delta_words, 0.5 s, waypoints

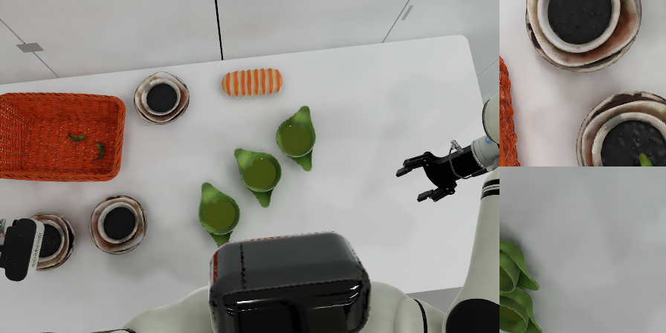R 317 855 154, -58 79 -22, 67 30 -68, 59. L -447 932 47, 2 99 11, -15 11 -98, 10. Camera 1032, 0 98 21, 100 0 0

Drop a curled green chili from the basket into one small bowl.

R right 0 tipaway 0 open 1 L left 1 down 19 near 2 tipaway 0 close 10
